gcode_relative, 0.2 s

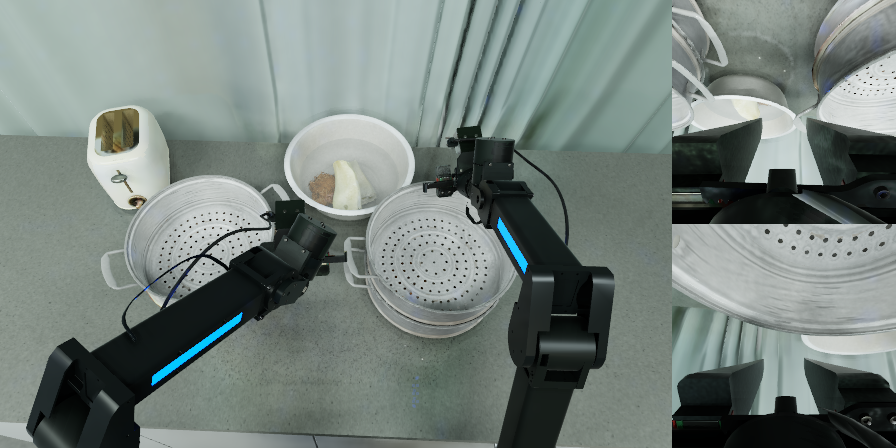R 580 -253 214, 74 9 -66, -13 99 -2, 41. L 390 59 229, 64 3 -76, -5 100 0, 40. Camera -5 -17 949, 54 1 -84, 0 -100 -1

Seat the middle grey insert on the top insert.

T1 G91 G1 X-12.7 Y-23.7 Z3.4 A0.0 B0.0 C0.0 S39.8
T2 G91 G1 X5.3 Y-15.8 Z-0.7 A0.1 B0.1 C1.4 S40.3
